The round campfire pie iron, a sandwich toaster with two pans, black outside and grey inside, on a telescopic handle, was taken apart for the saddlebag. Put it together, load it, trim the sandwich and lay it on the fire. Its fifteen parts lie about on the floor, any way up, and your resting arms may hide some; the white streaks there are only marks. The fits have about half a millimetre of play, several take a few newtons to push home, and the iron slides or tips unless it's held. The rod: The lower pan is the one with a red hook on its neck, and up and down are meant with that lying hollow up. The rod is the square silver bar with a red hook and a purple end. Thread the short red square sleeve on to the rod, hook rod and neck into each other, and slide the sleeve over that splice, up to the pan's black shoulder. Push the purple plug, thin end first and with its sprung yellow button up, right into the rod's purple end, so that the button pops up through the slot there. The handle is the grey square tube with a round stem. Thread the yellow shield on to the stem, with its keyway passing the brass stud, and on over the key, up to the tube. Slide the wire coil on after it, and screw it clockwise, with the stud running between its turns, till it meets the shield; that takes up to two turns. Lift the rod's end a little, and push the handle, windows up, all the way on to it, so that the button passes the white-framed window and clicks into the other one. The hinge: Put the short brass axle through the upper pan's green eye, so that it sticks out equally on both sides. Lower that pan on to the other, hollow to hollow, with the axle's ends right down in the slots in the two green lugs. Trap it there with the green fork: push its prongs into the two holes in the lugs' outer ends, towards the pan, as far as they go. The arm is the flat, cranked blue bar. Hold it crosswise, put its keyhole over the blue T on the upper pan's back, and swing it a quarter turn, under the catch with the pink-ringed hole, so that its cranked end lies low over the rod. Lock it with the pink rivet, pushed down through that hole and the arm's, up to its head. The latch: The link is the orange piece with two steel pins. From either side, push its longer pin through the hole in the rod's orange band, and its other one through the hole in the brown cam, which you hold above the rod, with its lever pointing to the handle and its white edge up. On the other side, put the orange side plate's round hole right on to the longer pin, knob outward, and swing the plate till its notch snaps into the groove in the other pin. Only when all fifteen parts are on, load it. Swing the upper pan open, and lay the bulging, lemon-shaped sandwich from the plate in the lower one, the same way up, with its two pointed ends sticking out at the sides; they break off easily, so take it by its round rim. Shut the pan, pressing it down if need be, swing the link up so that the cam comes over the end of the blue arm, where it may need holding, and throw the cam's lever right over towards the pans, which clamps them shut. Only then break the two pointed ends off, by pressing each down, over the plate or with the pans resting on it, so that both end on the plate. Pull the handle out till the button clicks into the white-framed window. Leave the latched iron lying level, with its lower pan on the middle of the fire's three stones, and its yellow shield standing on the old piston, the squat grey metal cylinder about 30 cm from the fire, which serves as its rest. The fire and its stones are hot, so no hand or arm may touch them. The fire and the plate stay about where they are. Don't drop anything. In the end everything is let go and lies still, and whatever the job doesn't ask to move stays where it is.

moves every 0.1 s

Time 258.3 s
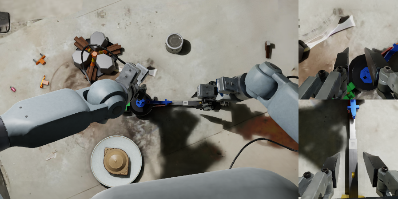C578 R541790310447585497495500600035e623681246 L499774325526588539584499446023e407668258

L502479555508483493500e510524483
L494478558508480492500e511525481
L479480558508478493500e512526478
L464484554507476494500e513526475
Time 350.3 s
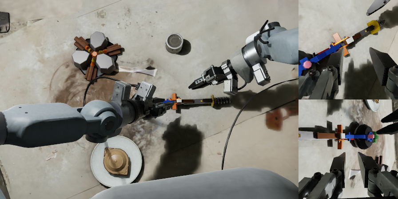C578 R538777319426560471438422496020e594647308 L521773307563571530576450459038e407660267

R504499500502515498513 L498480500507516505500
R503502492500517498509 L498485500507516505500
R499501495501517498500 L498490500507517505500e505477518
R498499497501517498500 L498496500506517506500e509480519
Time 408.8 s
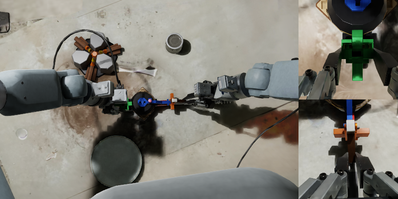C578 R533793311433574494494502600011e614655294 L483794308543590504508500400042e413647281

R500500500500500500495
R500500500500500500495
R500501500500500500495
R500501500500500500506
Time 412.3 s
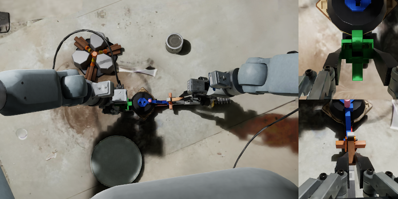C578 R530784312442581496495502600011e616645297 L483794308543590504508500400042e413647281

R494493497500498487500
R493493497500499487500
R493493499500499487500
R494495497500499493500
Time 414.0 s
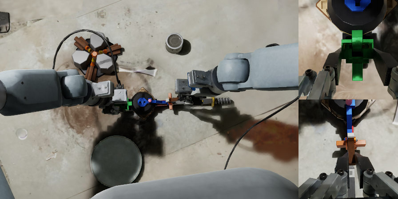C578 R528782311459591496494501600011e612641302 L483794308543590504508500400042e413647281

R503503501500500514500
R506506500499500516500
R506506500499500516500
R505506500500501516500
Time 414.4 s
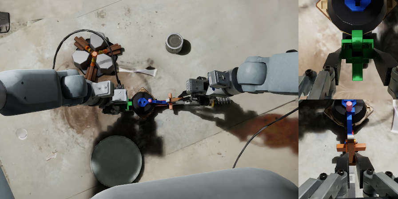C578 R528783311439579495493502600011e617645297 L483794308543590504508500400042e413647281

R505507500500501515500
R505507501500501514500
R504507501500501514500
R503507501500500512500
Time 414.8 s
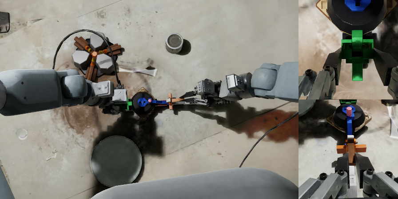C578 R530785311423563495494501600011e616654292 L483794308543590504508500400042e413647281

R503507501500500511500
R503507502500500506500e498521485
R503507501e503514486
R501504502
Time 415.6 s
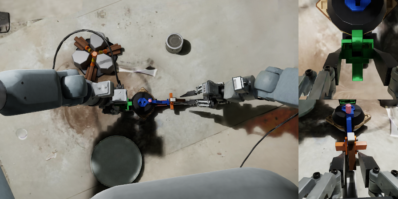C578 R531788311417555494494501600022e615664287 L483794308543590504508500400042e413647281

hold
hold
hold
hold
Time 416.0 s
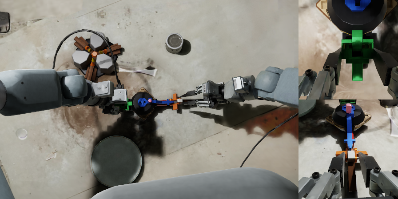C578 R531788311417555494494501600022e615664287 L483794308543590504508500400042e413647281

hold
hold
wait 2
R504503500
R510507500
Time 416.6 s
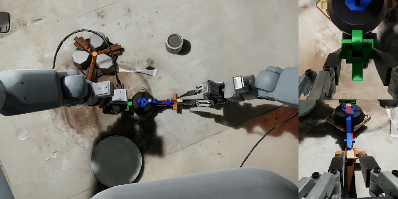C578 R531788311417555494494501600022e614664286 L483794308543590504508500400042e413647281

R513509500
R512509499
R508507500500500499500e504508488
R505504500e505507487
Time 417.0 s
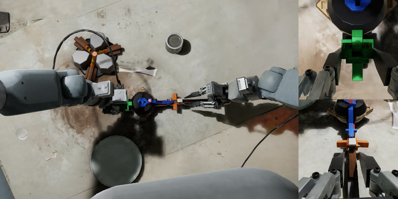C578 R535791311417555493493501600022e614667284 L483794308543590504508500400042e413647281

R505503502
R507504501
R508505499
R507505500
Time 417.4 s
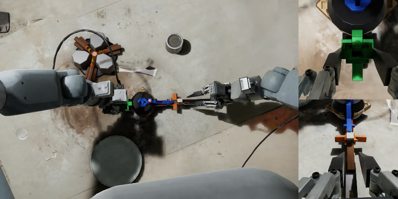C578 R537792312417556494493501600022e615668282 L483794308543590504508500400042e413647281

R505504499e502507490
R502502499e504505490
hold
R502501500
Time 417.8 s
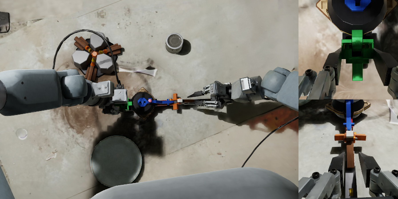C578 R537793312417555494493501600022e615670280 L483794308543590504508500400042e413647281

R502502499
R502502499
R502501499
R501501498
R501501498
R501501498
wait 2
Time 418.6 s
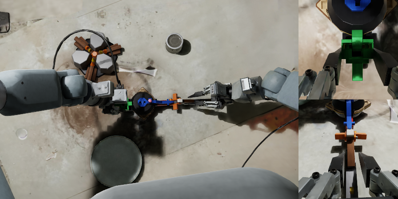C578 R538793312417556494493501600022e615670280 L483794308543590504508500400042e413647281

hold
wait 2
R500502500
R499504500499499500500
R499503500499499500495
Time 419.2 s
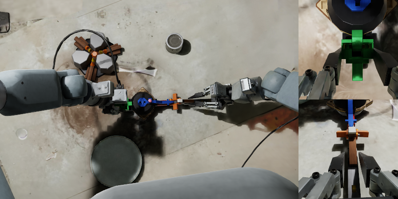C578 R538794311417556493493502600022e614671280 L483794308543590504508500400042e413647281

R499501502500500500495
R500500501500500500495
R500500501500500500495
R500500501500500500495
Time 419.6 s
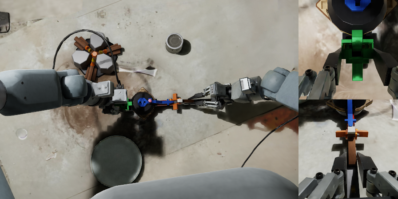C578 R538794311417556493493502600016e614671280 L483794308543590504508500400042e413647281

R500500501500500500495
R499500501500500500495
R499500500500500500495
R500500500500500500495
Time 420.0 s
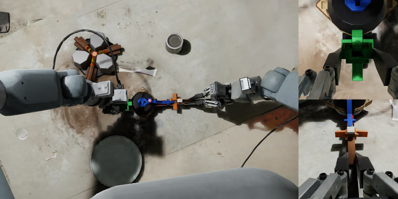C578 R538794311417556493493502600011e614671280 L483794308543590504508500400042e413647281

R500500500500500500495
R500500500500500500495
R500500500500500500495
R500500500500500500508
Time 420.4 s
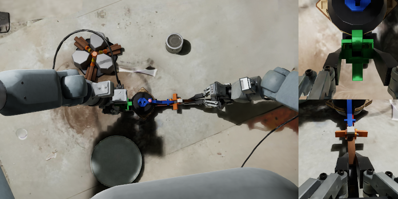C578 R538794311417556493493502600011e614671280 L483794308543590504508500400042e413647281

hold
hold
hold
R500497500500500493500
R500495500501500486500
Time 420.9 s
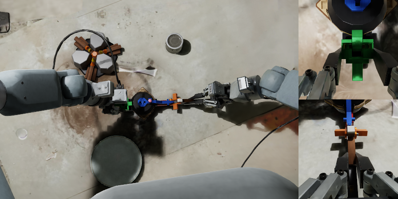C578 R538794312420559493493502600011e616669281 L483794308543590504508500400042e413647281

R497491499501499484500
R495489498500499485500
R492487498500499486500
R490486498501499486500
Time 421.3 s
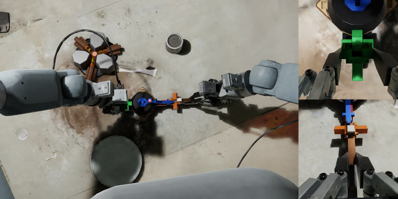C578 R539792312437578494494502600011e622657284 L483794308543590504508500400042e413647281

R489486498501499486500
R487486497500499486500
R487488498500498487500
R485489498501498488500
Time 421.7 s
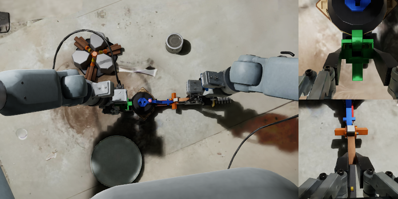C578 R536788312459591496494502600011e621652289 L483794308543590504508500400042e413647281

R486490498501499487500
R485491497500499488500
R485492498500498488500
R489495499501499488500
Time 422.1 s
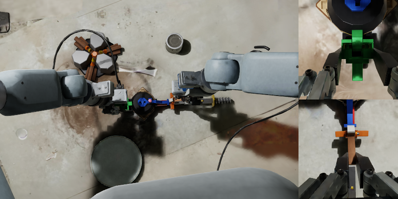C578 R532785311478597497494502600011e614651296 L483794308543590504508500400042e413647281

R491496499501499493500
R492497499500499493500
R494497501500500490500e467484530
R493497501500499494500e471480529
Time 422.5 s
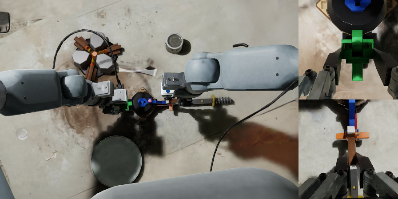C578 R529784310489599497494503600011e603649303 L483794308543590504507500400042e413647281

R499497504502498493500
R498498501501500490500
R498497503501497488500e436466535
R498497503501497488500
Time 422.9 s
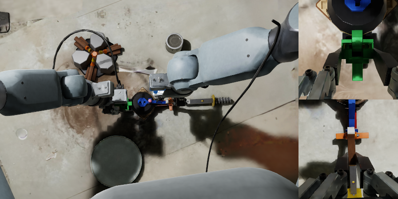C578 R528783310502600497495503600011e586639314 L483794308543590504507500400042e413647281

R499498503501498494500
R500500503
R501500502
hold
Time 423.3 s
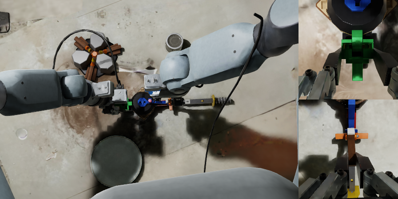C578 R527783311507600498493502600011e576635316 L483794308543590504507500400042e413647281

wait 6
R498499500
R495498500
R493497500e482489505
R491496500e476486506
R490496502
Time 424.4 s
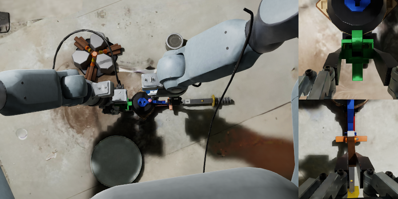C578 R525782311507600498493502600011e571632317 L483794308543590504507500400042e413647281

R491497500
R489497499e482492503
R488497500e479490503
R490498501
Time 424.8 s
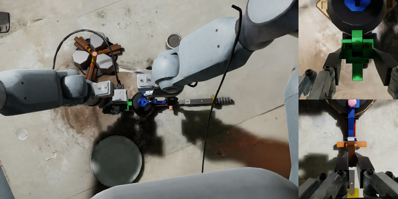C578 R522781310507600498493502600011e565629318 L483794308543590504507500400042e413647281

R492499501
R490499500
R488500500e484497501
R490500499e485496501
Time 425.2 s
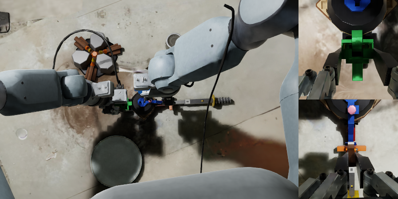C578 R520781310507600498493502600011e562629318 L483794308543590504507500400042e413647281

R495500500
hold
hold
hold
R496500500
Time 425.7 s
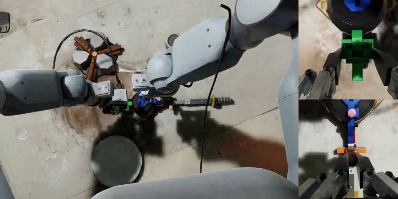C578 R519781310507600498493502600011e561628318 L483794308543590504507500400042e413647281

R495500500
R494500499
R493500498
R494500498500500500514
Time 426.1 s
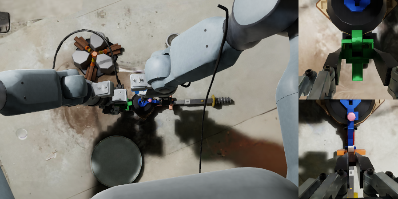C578 R517781310507600499493502600013e560628318 L483794308543590504507500400042e413647281

R496500498500500500510
R500500499500500500506
R501501499
hold
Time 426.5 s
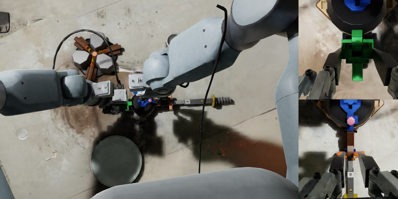C578 R517781310507600499493502600021e561628318 L483794308543590504507500400042e413647281

hold
R505499499500500506500
R509498499500500512500
R516497498499501513500
R514497497499500513500
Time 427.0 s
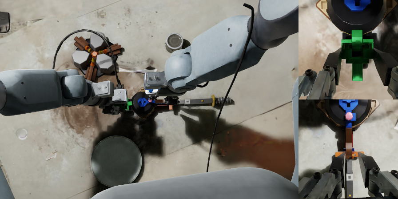C578 R519780311489599499493501600021e572627318 L483794308543590504507500400042e413647281

R513497497499500512500
R511498497499501510500
R509498498499501508500
R508498497499500508500
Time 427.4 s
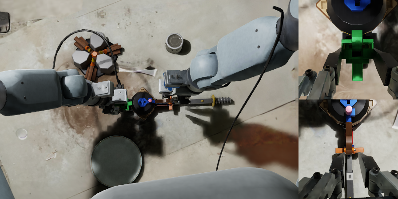C578 R523779311474597497493501600021e583626317 L483794308543590504507500400042e413647281

R508499498499500508500e525503493
R510499498499500508500e525504492
R506500498499501506500
R504501499500501501495
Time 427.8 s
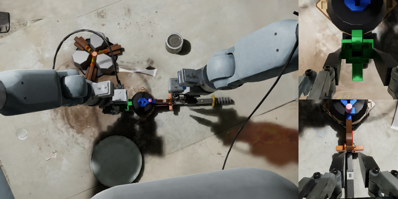C578 R525779311465594497493501600021e591626315 L483794308543590504507500400042e413647281

R501501498500500500495
R501500498500499500495
R501500498499499500495
R501500497499500500495
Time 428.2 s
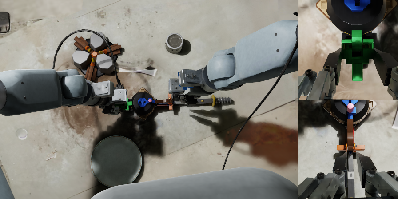C578 R525779311465594496493501600014e591627315 L483794308543590504507500400042e413647281

R501500500500500500495
R501500499500500500495
hold
hold
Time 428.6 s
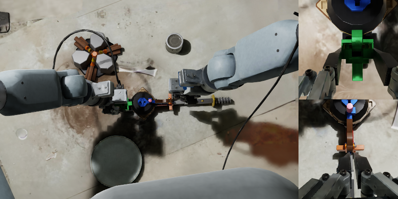C578 R525779311465594496493501600007e591627315 L483794308543590504507500400042e413647281

hold
hold
hold
hold
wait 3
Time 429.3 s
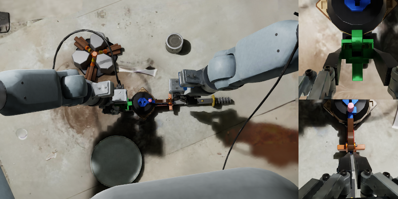C578 R525779311465594496493501600006e592626315 L483794308543590504507500400042e413647281

R500500500500500500494
R500500500500500500494
hold
hold
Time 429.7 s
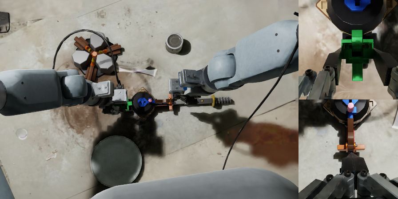C578 R525779311465594496493501600000e591627315 L483794308543590504507500400042e413647281

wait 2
R492500500
R484500500500500502500
R479501500500500503500
R482502500
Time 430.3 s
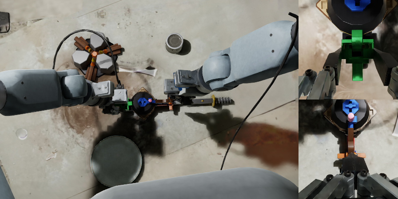C578 R521779310463593496493501600000e590628315 L483794308543590504507500400042e413647281

R483503500
R485505500
R489506500
R492506500
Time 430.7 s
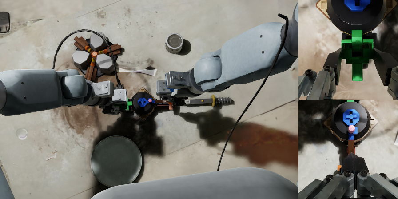C578 R515781310463593496493501600000e586631315 L483794308543590504507500400042e413647281

R493506501
R493506500
R494506500
R495506500
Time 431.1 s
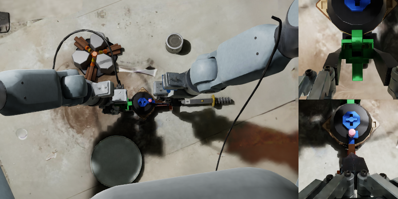C578 R513783310463593496493501600000e584633315 L483794308543590504507500400042e413647281

R495506501
R495507501
R496507500e501509498
R496506499e502509497
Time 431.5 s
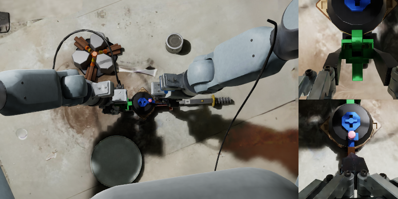C578 R512786310463593496493501600000e583636315 L483794308543590504507500400042e413647281

R497506500
R498506500
R498504500
R497502500
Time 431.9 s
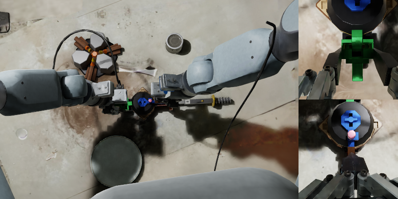C578 R512787310463593496493501600000e583637315 L483794308543590504508500400042e413647281

R497501500
R497501499
R498501499
R498501499
R498501499
R498501499
R498501499
R498501499
R498501499
R498501499
R498501499
R498495499500500501528
R498488499500500501528
R504486500500500500522
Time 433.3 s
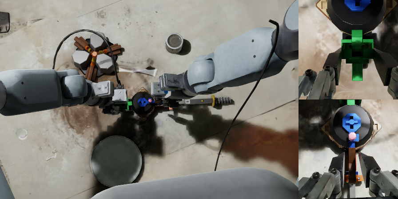C578 R512784309462593496493501600025e585635315 L483794308543590504508500400042e413647281

R511488502500500500506
R520492501500500499500
R524495500
R514498499
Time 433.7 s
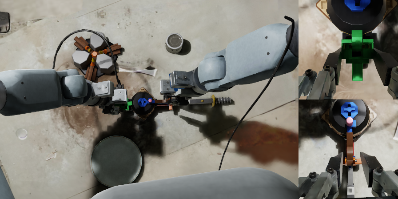C578 R519781311463593497493501600027e590631314 L483794308543590504508500400042e413647281

R513499499499500499500
R513497499
R515497501
R509498500
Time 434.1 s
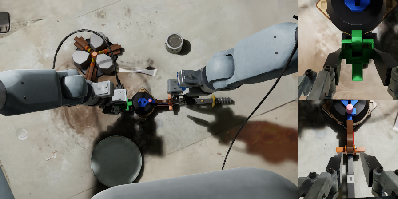C578 R525781311464593496493501600027e592629314 L483794308543590504508500400042e413647281

R507499500500500499500
R507499500
R508499500e508499497
R508499500
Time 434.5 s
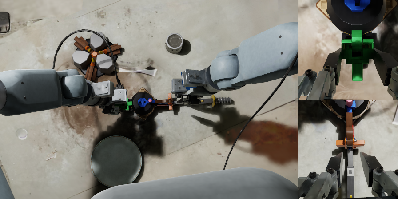C578 R528780311465594496493501600027e595628313 L483794308543590504508500400042e413647281

R506499499
R504499499
R502499500
hold
